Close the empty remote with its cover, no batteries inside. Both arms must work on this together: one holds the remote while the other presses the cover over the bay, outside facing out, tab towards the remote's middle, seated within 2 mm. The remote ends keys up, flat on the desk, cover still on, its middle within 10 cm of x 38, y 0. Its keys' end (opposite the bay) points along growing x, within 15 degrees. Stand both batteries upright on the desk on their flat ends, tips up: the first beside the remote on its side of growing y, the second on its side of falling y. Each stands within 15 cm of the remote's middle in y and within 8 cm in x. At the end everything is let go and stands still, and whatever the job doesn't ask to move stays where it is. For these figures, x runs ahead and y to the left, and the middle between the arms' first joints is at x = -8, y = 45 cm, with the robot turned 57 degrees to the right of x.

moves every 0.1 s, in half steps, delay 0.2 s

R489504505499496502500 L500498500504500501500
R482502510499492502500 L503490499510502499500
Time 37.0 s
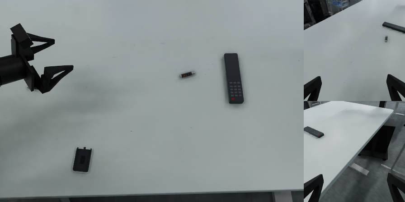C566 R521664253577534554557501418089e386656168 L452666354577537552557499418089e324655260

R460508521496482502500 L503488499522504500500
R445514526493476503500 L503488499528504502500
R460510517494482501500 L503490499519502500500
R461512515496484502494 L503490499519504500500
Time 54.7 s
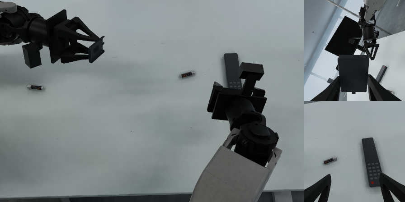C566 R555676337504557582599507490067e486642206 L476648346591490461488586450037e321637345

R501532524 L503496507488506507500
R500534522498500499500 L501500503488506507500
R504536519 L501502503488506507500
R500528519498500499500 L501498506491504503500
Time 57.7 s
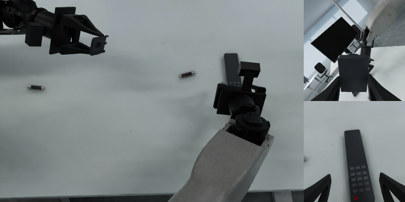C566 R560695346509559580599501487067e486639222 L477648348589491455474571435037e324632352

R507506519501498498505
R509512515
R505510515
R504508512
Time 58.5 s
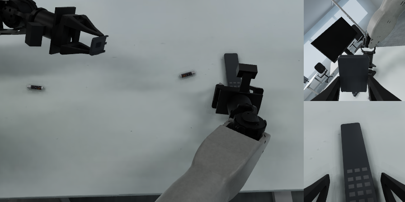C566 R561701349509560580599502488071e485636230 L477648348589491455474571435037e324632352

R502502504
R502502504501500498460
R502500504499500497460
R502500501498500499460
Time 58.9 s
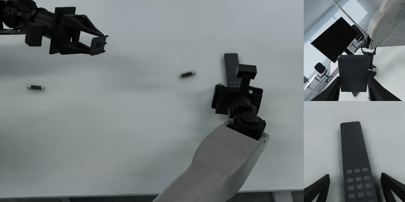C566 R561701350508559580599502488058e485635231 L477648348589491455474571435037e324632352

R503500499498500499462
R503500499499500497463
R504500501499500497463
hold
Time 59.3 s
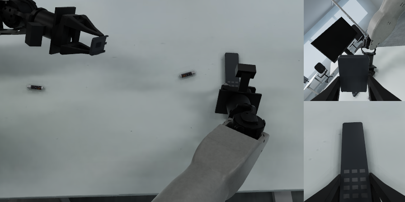C566 R560701350508559580599502489038e485635231 L477648348589491455474571435037e324632352

hold
hold
hold
R498486499 L501502498496500502500
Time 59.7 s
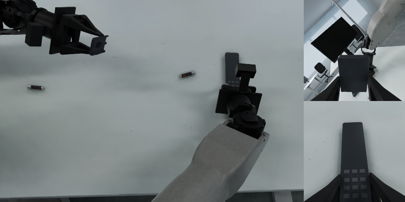C566 R561701350509559580599501489038e485636230 L477648348589491455474571434037e324632352

R496472495 L504502498493502503500
R488446492503498502490 L505502496488504507500
R488434482505498503490 L508500498485506509500
R490450479 L507498500487504506500
R484454470511498509490 L509500501486504507500
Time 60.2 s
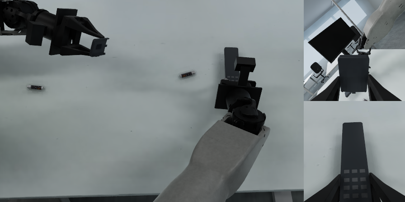C566 R559691350508558581599500490038e485638224 L478648347587490452469564430037e326632353

R473450465517494514490 L511504495478508512500
R461454457526490519490 L514504493473510516500
R462468449528490523490 L516500498472510513500
R460474448530488524490 L516496498472510513500e521512497
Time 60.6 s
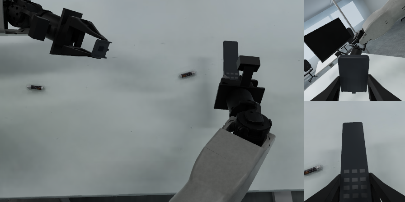C566 R554681346501550586599509494038e484641216 L479649345586490449461551423037e328632354

R456476450531488523490 L516500498474508514500e520514494
R457470453531488523490 L517500492472508513500
R456466454532488524490 L515504488471510515500
R459468454531488523490 L514502493471510515500
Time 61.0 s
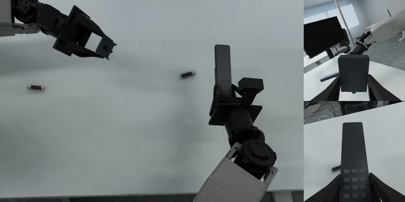C566 R546676337487531594597525505038e480646206 L482649345583488446452532419037e332633354

R460468452531488523490 L516500494474510514500
R459468454531488523490 L516500494474510514500
R460466452532490524490 L515500491472510513500
R459468454532488524490 L515502491472510513500
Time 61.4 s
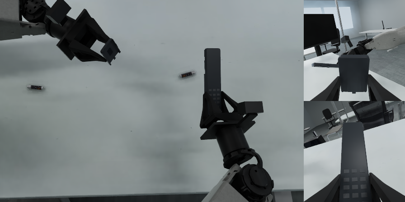C566 R538668327475504597590539522038e474651199 L484649343580485442443508418037e336635354

R457468453532488524490 L515504491471510515500
R459468454531488523490 L515502491471510515500
R458462455532488524490 L515500491472510513500
R457464457532488524490e452522497 L515502491472510513500
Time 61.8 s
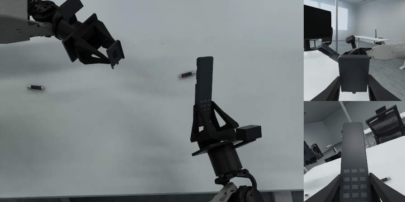C566 R530662318468480593580547537038e468654196 L487650342578481440437486423037e340637353

R457464457532490524490e450522500 L514502490471510515500
R453470466529490521490 L515502488471510515500
R449474471527488520490 L515500488474510514500e522520481
R451486491519492515490 L522498485479508510500e525520480
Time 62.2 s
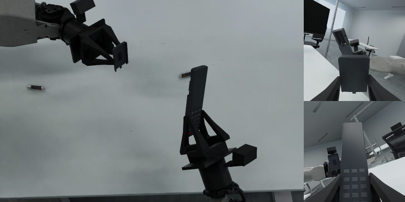C566 R522655310467457584570548552038e460658195 L489651340576477439435466432037e344639351

R451494509513496509490 L526494479484506506500
R461500515507498504490 L531494470491504503500
R473500516 L537486469494502501500
R483498511 L538482472
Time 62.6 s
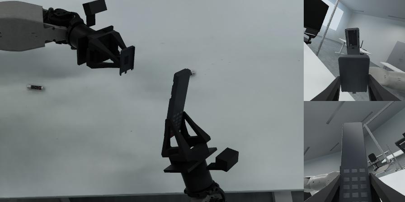C566 R515655311467450580566549558038e455660196 L493650337574475438434457438037e348642349

R491498506 L532484473
R493498503 L525488476
R494498501 L515494484
R494498501 L513494487
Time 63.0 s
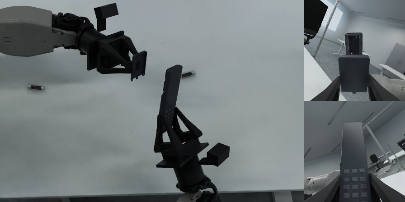C566 R513655313467449580566548558038e453660197 L499648333575474439434456438037e353644348

R494498501 L512494489
R494498501 L513494487
R494498501 L513494484
R497500501 L512496486
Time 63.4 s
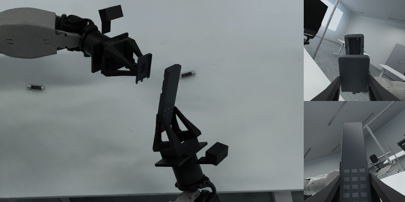C566 R512655314467449579566548558038e453660197 L501647331575474439435456438037e354644347

R497500501 L510496488
R495502504 L510496488
R496502502 L508496491
L504498493
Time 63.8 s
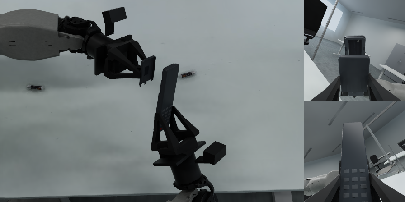C566 R511655314467449579566548558038e452660198 L503646330575474439434456438037e356645347

L502498497
L502500497
L501500496
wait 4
L504496498503498507500
L507490497505496511500
L506478492509494515500
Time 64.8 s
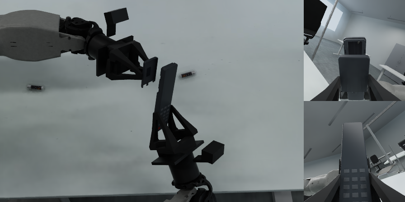C566 R511655314467449579565548558038e452661198 L504646329576475439436455438037e356644347

L509474494513492520500
L506472494511494517500
L507474497507496512500
L510486492504498505500
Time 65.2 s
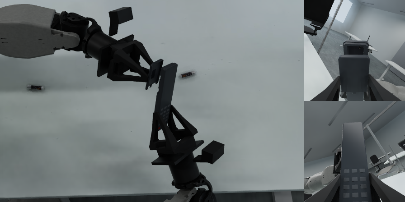C566 R511655314467449579565548558038e452661198 L506642326581490442445451432037e354643349

L515494488
L513498492
L511496491
L512494493
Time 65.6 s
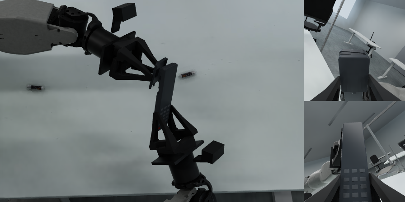C566 R511655314467449579565548558038e452661198 L508640324581492442446451431037e355642350

L508496498
L507498497
L507500497
L506500494
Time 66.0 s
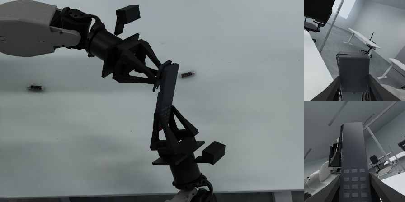C566 R511655314467448579566548558038e452661198 L509640324581492442446452431037e357643350

L506500494
L507502497499502497500
L507504497
L505506496
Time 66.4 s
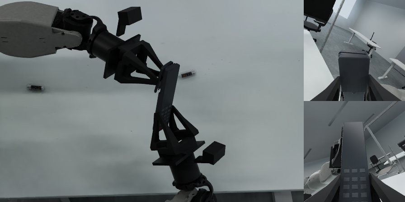C566 R511655314467448579566548558038e452661198 L510641324581493443447451431037e357643349

L502508497
L501508498
L501504496
L501502496
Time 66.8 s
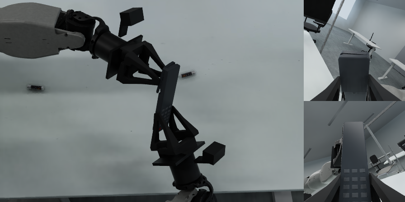C566 R511655314467449579566548558038e452661198 L511642324581491442446452431037e358643349

L501502496
L501502496
L501502496
L501502496
L501502496
L499502497
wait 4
L499500497499506497509
L499498497498514492500
L501498498498516489500
L504498498498516489500
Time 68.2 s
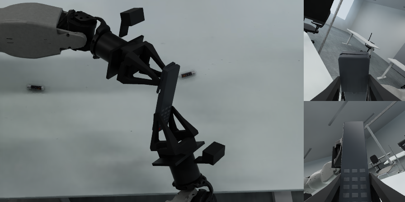C566 R511656314467448579566548558038e452661197 L511642324578489439441453434037e360643349

L505494503496508492500
L502494504494502498500
L501492503493498500500
L501490503493496500500
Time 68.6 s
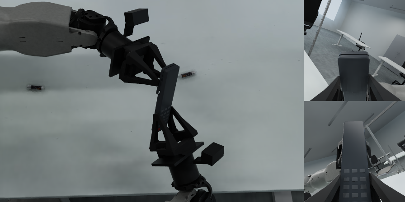C566 R511656314467448579566548558038e452661197 L511642323573484433434454440037e364643349

L501490503495496497500
L501490503497494493500
L501492506496494492500
L503494507496494492500
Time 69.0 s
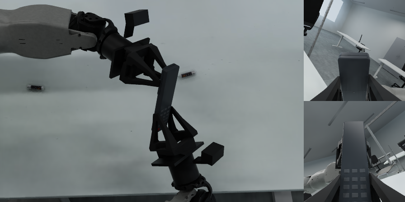C566 R511656314467449579566548558038e452661197 L512642323574482435435453440037e363644348

L503494507494494494500
L500492507493496493500
L498492506494496494500
L500492507
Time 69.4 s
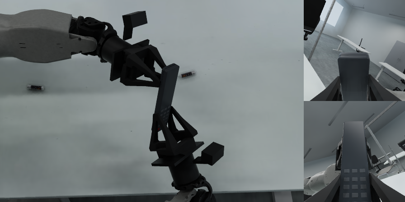C566 R511656314467449579566548558038e452661197 L512642323575477437435454439037e363645346

L500492507
L501492506
L500492507
L500492507
L499494504
L501496503
L501496503
hold
L499498502500500500515
L499498502500500500515
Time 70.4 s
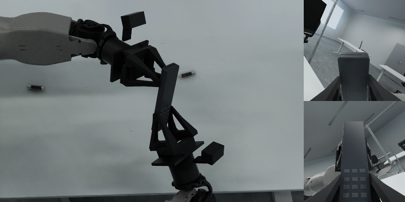C566 R511655314467449579566548558038e452661197 L512642323575476438435454439037e363646345

L502500501500500500510
L504504501
L505502496
L506502494
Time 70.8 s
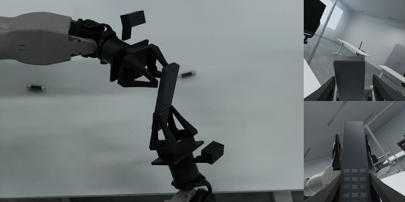C566 R511656314467449580566548558038e452661198 L512640323575475439435455439051e363646345

L505502496499500502495
L502502497499500502495
L501504498502500501460
L500504500502500501460
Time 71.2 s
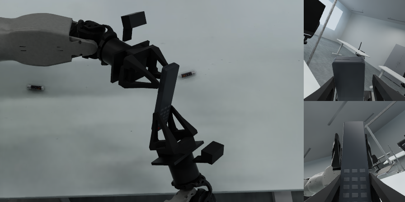C566 R510656314467449579566548558038e452661198 L512640322575475439435454439046e364646345

L498504499500502500463
L501502498500502500463
L499500497500502500463
hold
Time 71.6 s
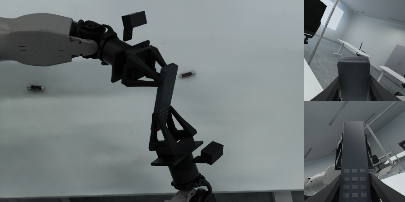C566 R510656314467449579566548559038e452661198 L513641323575475439435454439037e364646345

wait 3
L500502500502500501515
L500500500502500501515
L501500498500500500515
L506496499
